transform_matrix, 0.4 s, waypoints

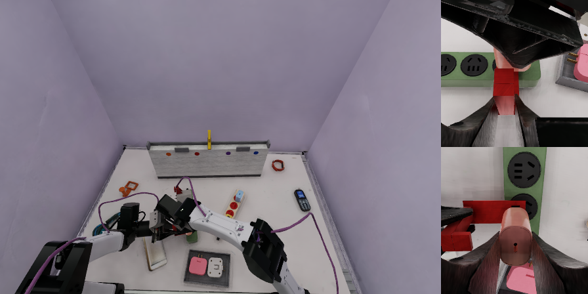R 250 92 84, 40 9 -91, 23 -97 1, 29. L 247 148 69, 21 -94 -26, -98 -22 1, 16. Camera -46 -24 880, 69 -1 -72, 1 -100 3
right matrix: 0.889 0.231 0.396 0.250 0.214 -0.973 0.088 0.092 0.405 0.007 -0.914 0.084; gripper: 0.029
left matrix: 0.069 -0.976 0.209 0.247 -0.248 -0.220 -0.944 0.148 0.966 0.013 -0.257 0.069; gripper: 0.016

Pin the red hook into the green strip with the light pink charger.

right matrix: 0.886 0.234 0.401 0.257 0.210 -0.972 0.102 0.094 0.413 -0.007 -0.911 0.084; gripper: 0.000
left matrix: 0.057 -0.976 0.211 0.250 -0.247 -0.218 -0.944 0.147 0.967 0.002 -0.254 0.068; gripper: 0.000
